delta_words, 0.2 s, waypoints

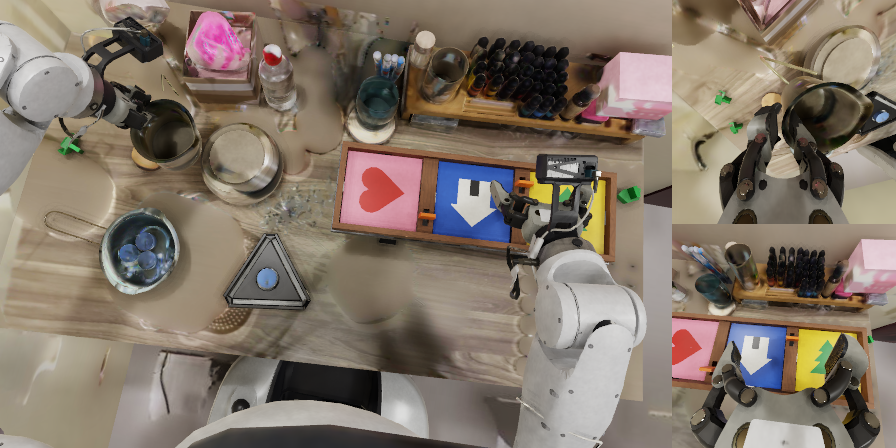R 304 710 188, 2 57 82, 100 -1 -2, 121. L -317 743 313, 18 96 19, 78 -2 -62, 10. Camera 913, 0 99 17, 100 0 0

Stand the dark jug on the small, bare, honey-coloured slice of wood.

L left 56 down 25 tipnear 1 ccw 10 close 10
